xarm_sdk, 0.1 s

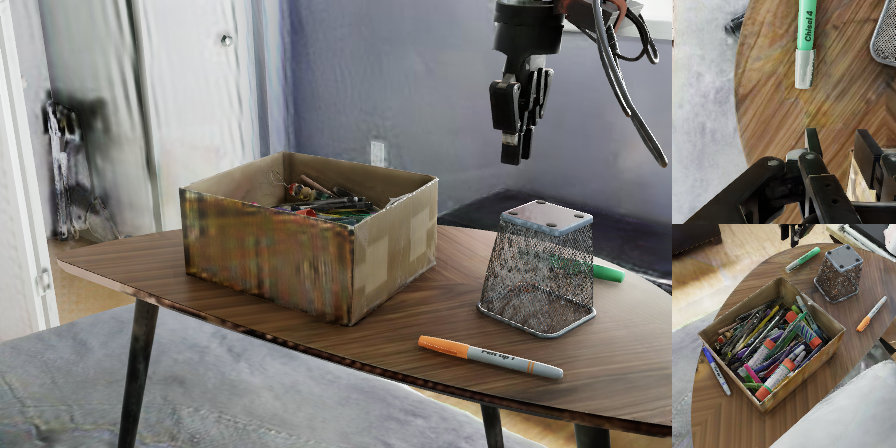R 515 -83 140, 2 0 -100, -4 100 0, 29. Camera 179 780 381, 53 -78 -35, -83 -56 0
arm.set_servo_cartesian([515.4, -82.6, 140.1, 179.8, 1.0, -178.0])
arm.set_gripper_position(279)

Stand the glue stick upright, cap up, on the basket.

arm.set_servo_cartesian([548.9, -46.1, 156.9, 175.4, 0.1, -176.7])
arm.set_gripper_position(285)
